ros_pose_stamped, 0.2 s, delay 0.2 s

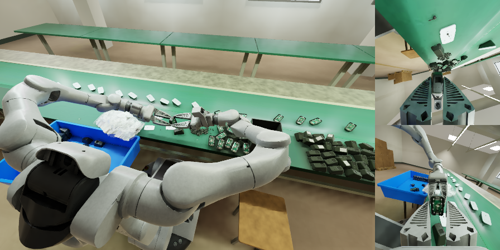R 503 -14 140, 1 94 -33, 97 8 25, 54. L 502 18 128, 15 -94 -32, 97 7 24, 36. Camera -82 -273 751, 67 21 -71, 30 -95 1
right_pose: {position: {x: 0.5031, y: -0.0139, z: 0.1401}, orientation: {x: -0.497, y: -0.645, z: -0.461, w: 0.351}}
right_gripper: {position: 0.0540}
left_pose: {position: {x: 0.5022, y: 0.0177, z: 0.1276}, orientation: {x: 0.603, y: 0.543, z: -0.319, w: 0.490}}
left_gripper: {position: 0.0358}

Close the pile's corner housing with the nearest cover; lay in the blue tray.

right_pose: {position: {x: 0.5031, y: -0.0454, z: 0.1500}, orientation: {x: -0.492, y: -0.652, z: -0.459, w: 0.350}}
right_gripper: {position: 0.0550}
left_pose: {position: {x: 0.4994, y: 0.0395, z: 0.1341}, orientation: {x: 0.583, y: 0.566, z: -0.326, w: 0.484}}
left_gripper: {position: 0.0249}
